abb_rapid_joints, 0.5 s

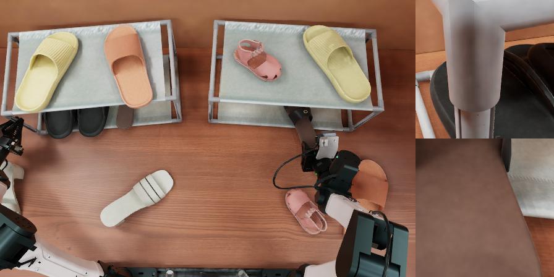R joints -18 104 34 33 -19 -11, 404 -321 37, 81 9 -58, 7 -100 -5, 48. L joints 51 132 82 26 70 23, 445 568 128, 94 -32 -13, -32 -95 0, 12. Camera 152 6 969, 28 0 -96, 1 -100 0
T_ROB_R: MoveAbsJ [-17.8,104.0,33.6,32.6,-19.2,-11.4], vmax, fine, tool0;
T_ROB_R: g_MoveTo 47.8;
T_ROB_L: MoveAbsJ [51.5,132.4,82.2,26.1,69.7,23.1], vmax, fine, tool0;
T_ROB_L: g_MoveTo 11.6;

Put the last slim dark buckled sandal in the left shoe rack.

T_ROB_R: MoveAbsJ [-19.1,99.7,31.6,33.7,-20.3,-13.2], vmax, fine, tool0;
T_ROB_R: g_MoveTo 28.9;
T_ROB_L: MoveAbsJ [51.5,132.3,82.2,26.1,69.7,23.1], vmax, fine, tool0;
T_ROB_L: g_MoveTo 0.0;
